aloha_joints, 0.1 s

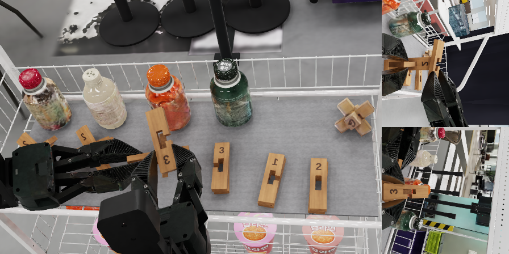R joints -16 -34 58 -119 -35 21 -48, 497 -7 178, 94 26 -22, 29 -95 14, 24. L joints -33 43 -62 -76 39 -20 -36, 512 48 139, 33 -92 -20, -94 -31 -15, 8. Camera 151 -202 733, 56 24 -79, 14 -97 -19
[-0.568, 0.759, -1.076, -1.323, 0.689, -0.343, -0.630, 0.08, -0.273, -0.592, 1.013, -2.077, -0.614, 0.367, -0.840, 0.26]

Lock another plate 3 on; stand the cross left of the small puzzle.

[-0.568, 0.759, -1.076, -1.324, 0.690, -0.344, -0.631, 0.00, -0.273, -0.602, 0.978, -2.086, -0.694, 0.364, -0.815, 0.00]
